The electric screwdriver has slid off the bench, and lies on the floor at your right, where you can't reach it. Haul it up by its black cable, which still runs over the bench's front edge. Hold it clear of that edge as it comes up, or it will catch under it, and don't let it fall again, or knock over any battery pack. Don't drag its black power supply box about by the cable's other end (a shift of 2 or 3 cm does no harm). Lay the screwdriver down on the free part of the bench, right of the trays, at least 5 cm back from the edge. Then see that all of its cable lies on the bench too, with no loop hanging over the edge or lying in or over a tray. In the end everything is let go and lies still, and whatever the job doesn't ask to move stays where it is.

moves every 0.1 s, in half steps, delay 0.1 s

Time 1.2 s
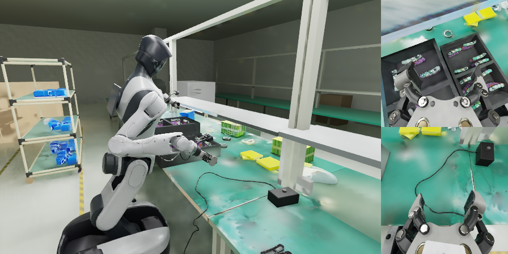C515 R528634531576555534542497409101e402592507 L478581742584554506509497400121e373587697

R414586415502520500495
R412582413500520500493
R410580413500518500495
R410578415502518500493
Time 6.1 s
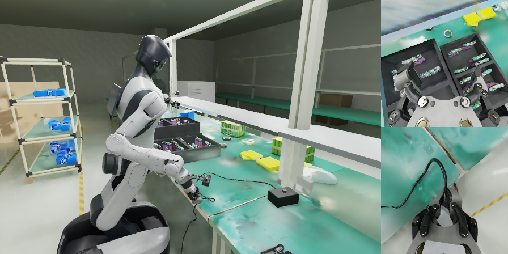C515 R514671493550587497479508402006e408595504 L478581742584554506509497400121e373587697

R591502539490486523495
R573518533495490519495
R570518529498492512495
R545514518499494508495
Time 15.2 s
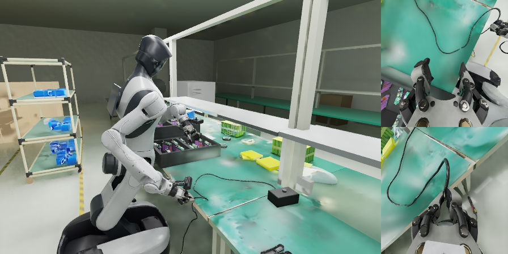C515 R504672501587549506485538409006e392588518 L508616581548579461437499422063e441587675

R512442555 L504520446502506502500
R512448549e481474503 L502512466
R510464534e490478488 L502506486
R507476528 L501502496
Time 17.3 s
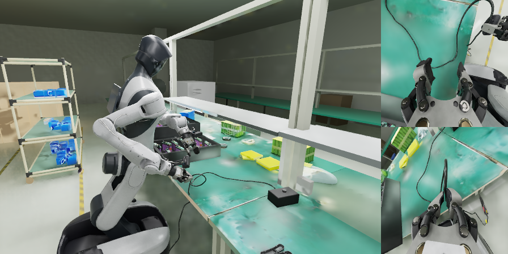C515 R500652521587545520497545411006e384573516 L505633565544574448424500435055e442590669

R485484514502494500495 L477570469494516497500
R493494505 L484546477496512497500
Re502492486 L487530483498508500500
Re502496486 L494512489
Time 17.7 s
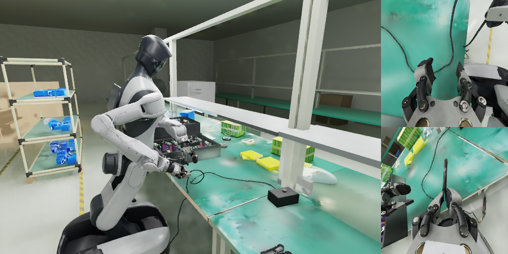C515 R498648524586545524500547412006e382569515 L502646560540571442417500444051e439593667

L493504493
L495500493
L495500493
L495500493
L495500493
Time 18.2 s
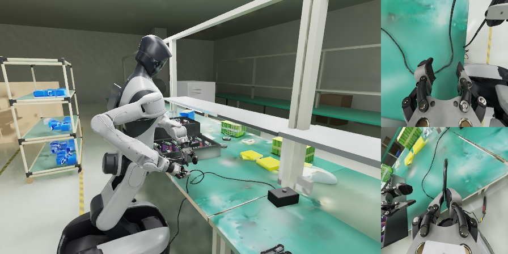C515 R498648524586545524501547412006e383568514 L502647560540571442417500444051e439594666

L497500495
hold
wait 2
L500514488500494500500
L501528474498490500500
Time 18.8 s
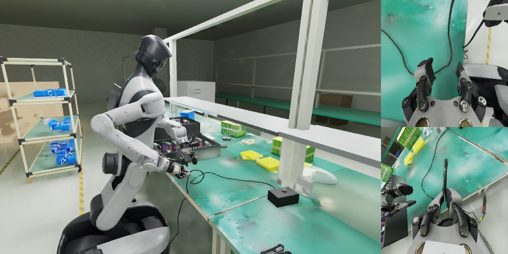C515 R498648524586545524501547412006e383568514 L502647559541570442418500442051e438595663

L497552451498484500495
L501570439498478500495
L499572435498482502493
L508568443500486502500
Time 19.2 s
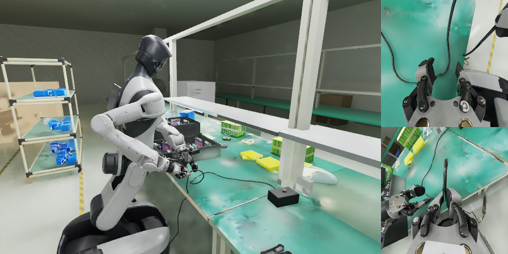C515 R498648524586545524501547412006e383568514 L503660548549569446426500432045e436599651

L518558455500490502495
L520550465
L518534481
L510520488
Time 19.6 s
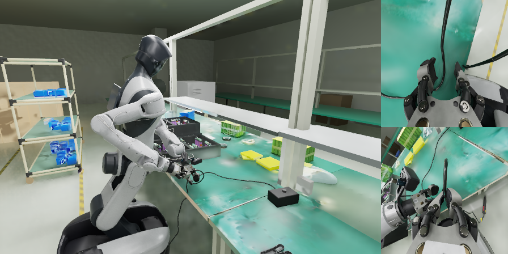C515 R498648524586545524501547412006e383568514 L507669540551569448429499429041e435599638

L505510495500498500460
L500504498500498500460
L500502502500500500474
L500500500500500500493
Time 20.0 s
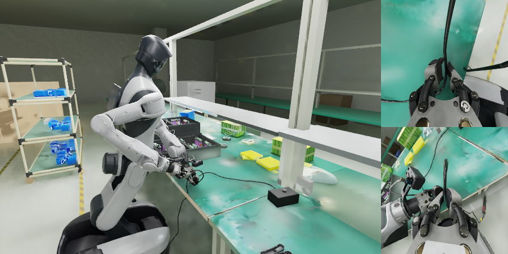C515 R498648524586545524501547412006e383568514 L507671539551569449430499429006e436599635

L500500500500500500495
L502500500500500500495
L500500500500500500495
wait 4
L505492507
L510486512
R500500500500500500540 L526468527
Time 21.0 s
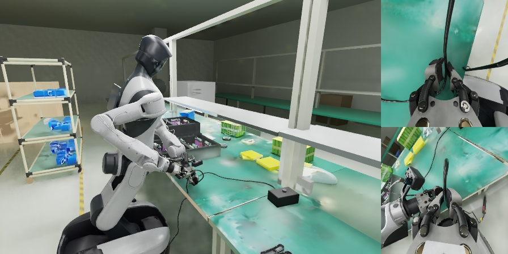C515 R498648524586545524501547412006e383568514 L507670539550569448429499429006e436599636

R500500500500500500540 L534452539
R500500500500500500530 L544438547503500496495
R500500500500500500510 L550432550503502494495
R491504492498498500500 L559428547503506492495
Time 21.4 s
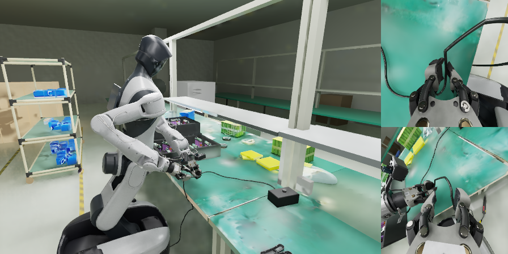C515 R498648524586545524501547412044e383568514 L513661547550570449429500430006e439597644

R482508485496496499500 L563430548504508491495
R462524465488492500505 L567430545506510487495
R448534450482488499505 L570432543508512487495
R445552441478486500507 L572432541509512485495
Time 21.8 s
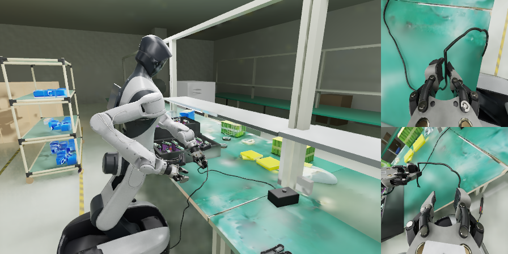C515 R493650520586544526506542410047e383567512 L523648555550569448424507436006e446591651

R452560441476486500505 L575432544509510483495e527466519
R461568444472484497507 L573434546509512485495e525464517
R467572445472484497505e518540491 L573432544509512485495
R471576446472484495507e524544488 L573432546509510485495
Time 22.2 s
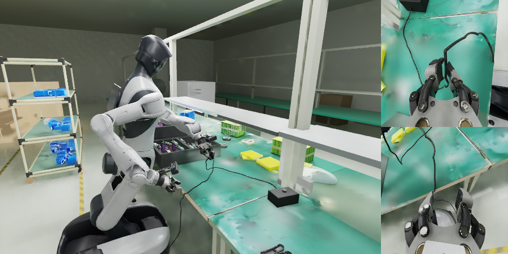C515 R484662509583548528518524405056e385568509 L536635562551567446418518445005e451584655

R475576445470484495505 L570434541507510485495
R478572453474486497505 L561442535506508487495
R481564460478486496500 L551452532506506489495
R485544473484490497500 L536462517503506492495
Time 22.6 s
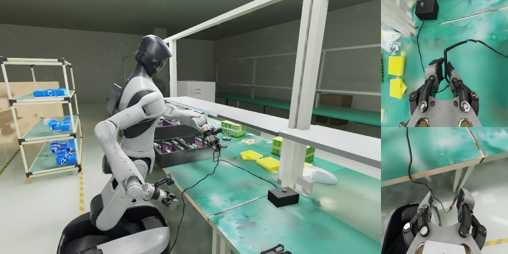C515 R478678497582550528531502405063e391577505 L548624570552566446416529454005e457575657

R491530482490494500500 L525474510
R497514495 L513484504
R500506500 L508488501
L506490501
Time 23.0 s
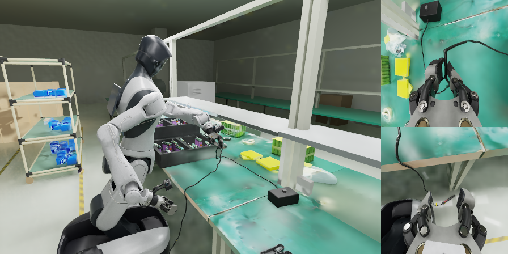C515 R477681495581551528533498406063e393579503 L550622571552566446416530455005e458573657

L506490501
L506490501
L504494501
hold
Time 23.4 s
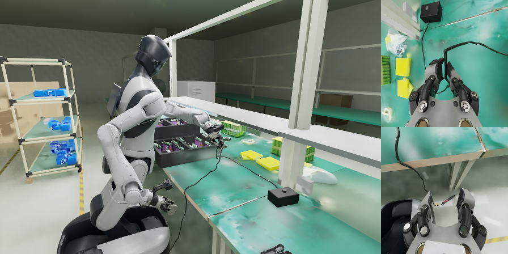C515 R477681495581551528533498406063e393579503 L550621571552565446416530455005e458572657

hold
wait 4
R501510514500498498500
R503520529500496498500
R504538558503490496500
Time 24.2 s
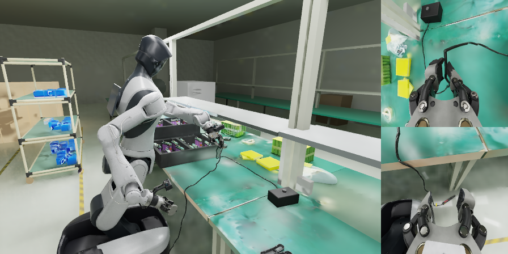C515 R477683497581551529534498406063e394581504 L551621571553565446416530455005e458572657

R506550578503486492500
R509558587505486493500
R513558584505488495500
R521552575503490496494
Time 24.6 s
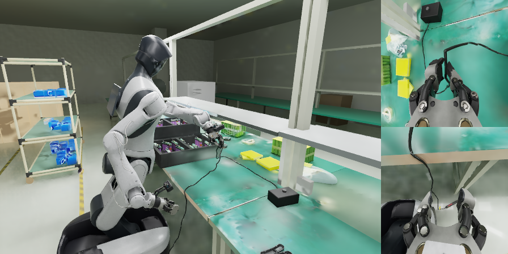C515 R479694514580546538544498410063e400591507 L551621571553565446416530455005e458572657

R530548568503492496494
R541542556503494496488
R548538549503496496491
R552530538500498498488
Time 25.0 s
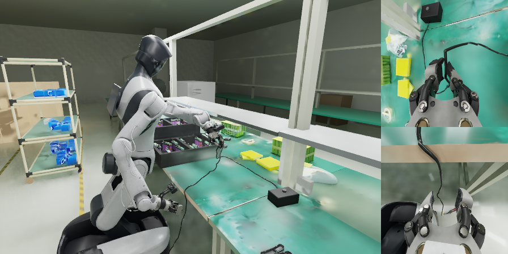C515 R485703525579544542548498412053e407599510 L551621571553565446416530455005e458572657

R551528533500500500492
R537518521500500500493
R524512514
R509506506500500500460
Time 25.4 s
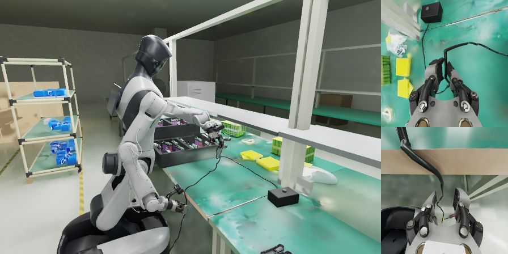C515 R493707531579544543548498412041e414605513 L551621571553565446416530455005e458572657

R504502503500500500460
R500502500500500500474
R500502500500500500494
R498500500500500500495
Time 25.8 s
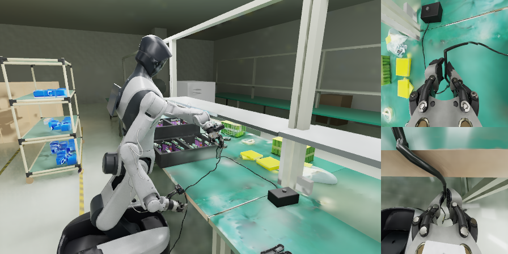C515 R494708531579543543548498412006e415605513 L551621571553565446416530455005e458572657

R498500500500500500495
R500500500500500500495
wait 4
R491494494 L498506500
R481488491 L496510497500498502495
R457472478500504498495 L491526496497492508495
R441458467503506496495 L485542493492488511495
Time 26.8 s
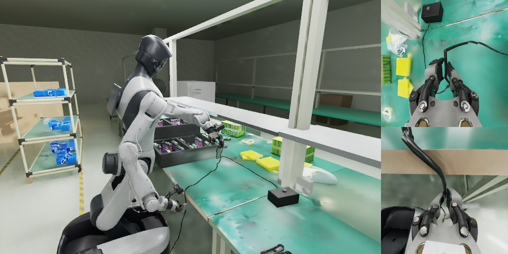C515 R492706530580543543548497413006e412603512 L551621571553565446417530453005e458573656

R434444458503506494495 L481552491489486514495
R442432451501506492495 L479556490489486516495
R461426446500508488495 L478558488491486517495
R475422445502508486495 L477558490491484517495
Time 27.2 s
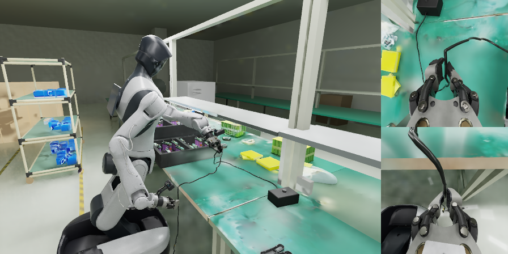C515 R481693522583537540545496411006e402594510 L549630570553566447420519443005e455578654

R496418444503510484495 L476558488489484516495
R507414440501510482495 L476560488489486516495
R518404436502512478495 L477554490491488515495
R523396431502512476495 L481546491492488513495
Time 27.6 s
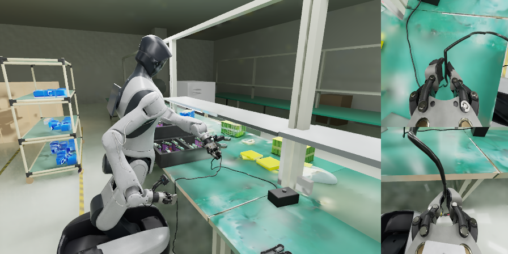C515 R481674509591524534537492407006e396585507 L546642568552568449426505433005e453583650

R527398430502512476495 L485534491494492509495
R531402428500514476495 L487526494497496508495
R534402425500516476495 L491514496497498504540
R537402419501518474495e496480487 L492508499500498502540
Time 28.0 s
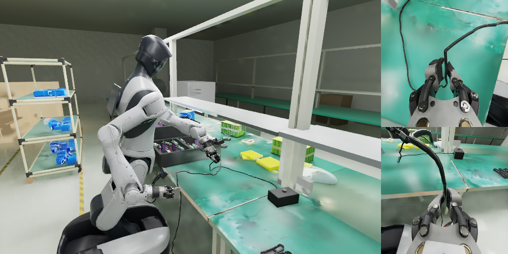C515 R487654495596508525526488404006e393580505 L544646567552569449429500429015e451585648

R540400412499522473495e498488489 L494508499500500502540
R543400410499522473495 L494508501500500502535
R543398410499526471495 L487498506500500502522
R542398412499528471495 L480488511500502502510
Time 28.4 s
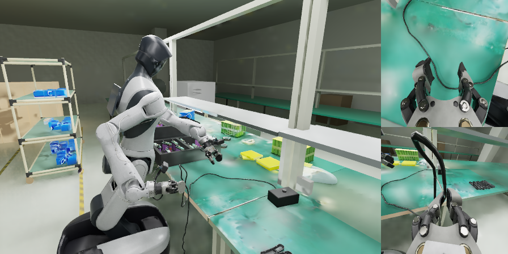C515 R495634476599490508507485401006e393579504 L544645568552569449430500429067e451585650

R543396418499528471495 L473464526
R543394420497528471495 L463444536
R537390427497528471495 L460432540
R534392433499528471495 L460428542e485494574
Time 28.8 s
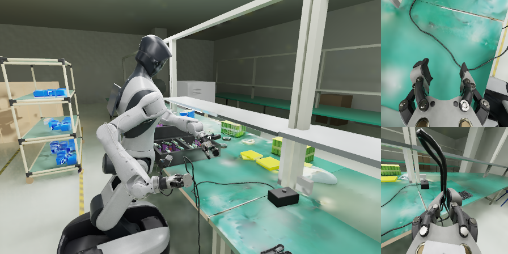C515 R503615459595472488483484403006e393581506 L537635574551569449429499429069e448586661

R525392439501530472495 L461428548
R518390446499530471495 L464432553500498498500
R505390452498530475495 L467438559498496498500
R494392454500530476495 L468442563498496498500
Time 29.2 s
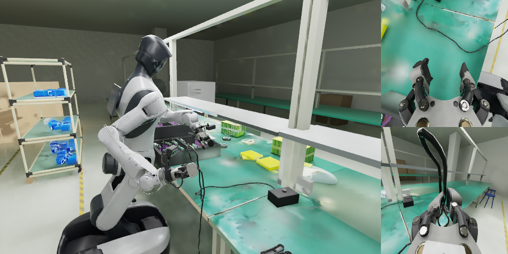C515 R506597448586459470463488408006e394585508 L530622583552569449430499428069e444585673

R483394458500530478495 L470448574499494496500
R478396462502530480495 L472450574497494495500
R475386459502532478495 L472454576496494497500
R475378459502534476495e515528517 L470456576498494498500
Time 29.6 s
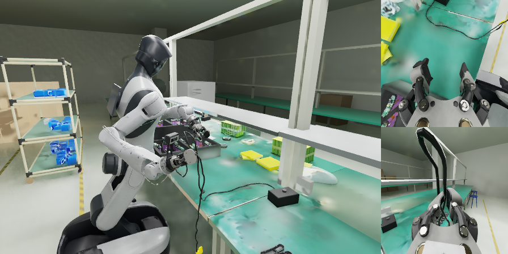C515 R502575437568448448438497422006e395588512 L524610600556566450434500425069e435583688

R480378464502532478495e523530506 L470456578498492498500e445500545
R483378469502530478495 L470456578496492497500e442500542
R494378475502526478495 L468458576496494497500
R501378482502522480495 L468460578496494497500
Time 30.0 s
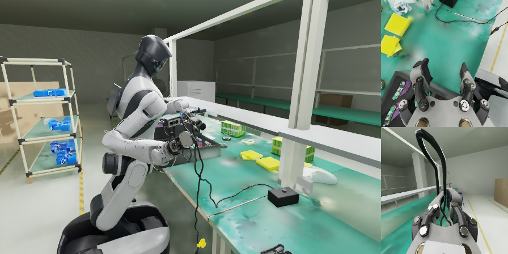C515 R498554428546444432421509439006e401593510 L518599616561563452438500422069e423581698

R508378487499520482495 L466466579496494497500
R514378492497518483495 L465472581496494497500
R520378500497514485495 L463476583497494495500
R521376506497512485495 L459480584497492495500
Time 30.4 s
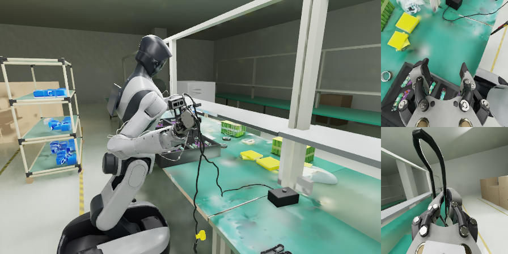C515 R500533424529443424414518453006e412594498 L512592632565559452441500419069e409577706

R520374514495510485495e577488433 L457484584497492495500e408478526
R517372519492508488495e582486440 L457484584497494495500e407472520
R507374519494504487495 L456484586496494497500
R504374523494502489495 L458486586498494498500
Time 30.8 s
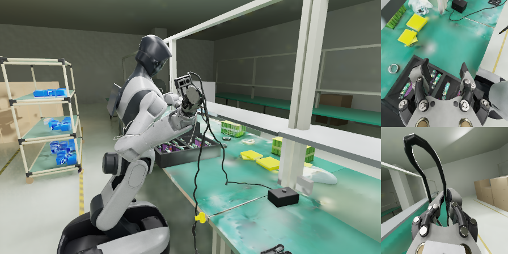C515 R503511425520441422412524459006e429592487 L503586649569555453444499417069e391569712

R498376524494498491495 L461488580498494498500
R491376525492494490495e660542516 L462490575498494498500
R473382515497492485495 L469494561498496498500
R476382520496488489495 L473498548498496500500
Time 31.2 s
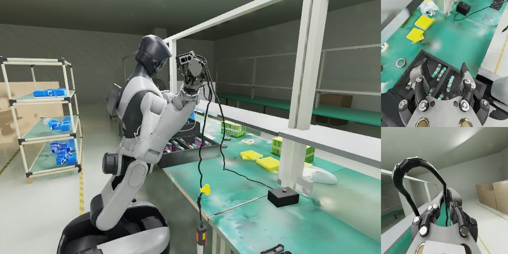C515 R505488430523437426414523454006e452593484 L497582664573551455447500415069e376556714

R473382524494486489495e613462494 L482502533
R475384526492484490495 L486504522
R484392534491482492495 L492504509
R489394541491482494495e559428478 L495506503
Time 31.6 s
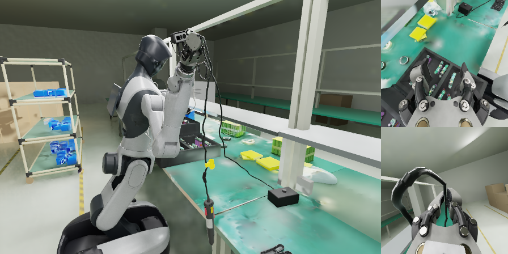C515 R504469434529434430420524445006e469586483 L494581668574551455448500414069e371549714

R501400553491482496495e554426481 L498506500
R507404560491480494496 L498506500
R520410571491480496495 L498504500
R527418576492480499496 L496504497
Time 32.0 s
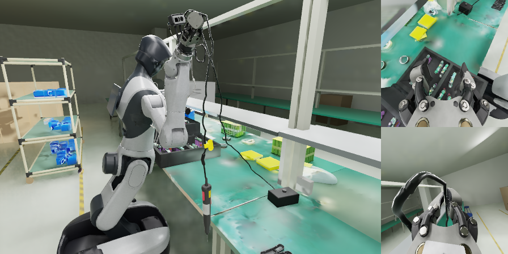C515 R507451443537431438429522433006e478572478 L494582669574551455448500414069e371549714

R536430582490478500495e524432490 L498504498
R538438584490476500495e521440496
R538456580494472501495
R538468582491472503496
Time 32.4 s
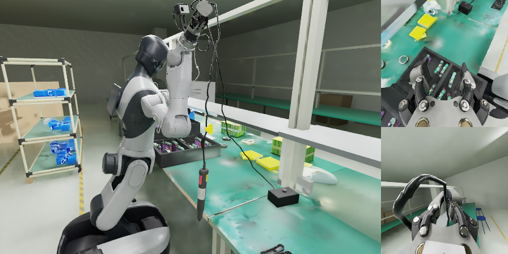C515 R516439459548429449442518420006e481560476 L494582669573551455448499414069e371549714

R541482576491470504496
R538488572493466505496
R531492566493466507496
R525494565493466507495
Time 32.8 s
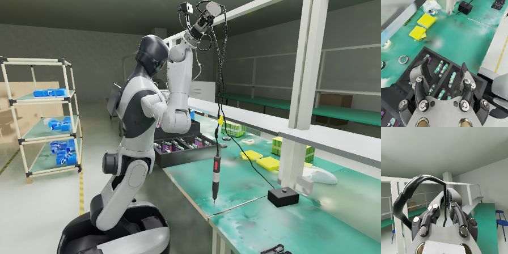C515 R527437475563430466463511408006e481555475 L494582669573551455448499414069e371549714

R525496563495468507496
R526496561494470509496
R529496556495476507496
R530496548497480506496
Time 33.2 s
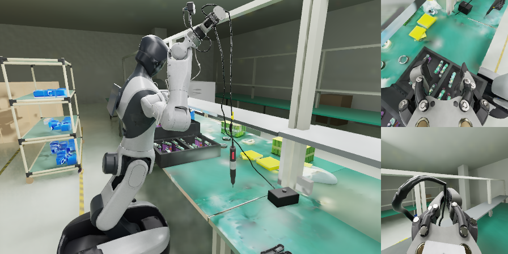C515 R535438489574435486486505401006e481552474 L494582668573551455448499414069e371549714

R535498545497484506496
R533496541497488504496
R523496531498492502496
R513496521498494502496
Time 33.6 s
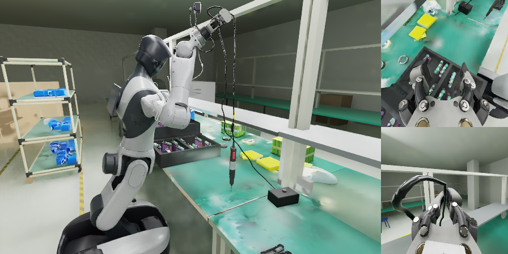C515 R543438499579438497498503400006e480548474 L494582668573551455448499414069e371549714

R503494509
R496494501
R494494499
R494494499
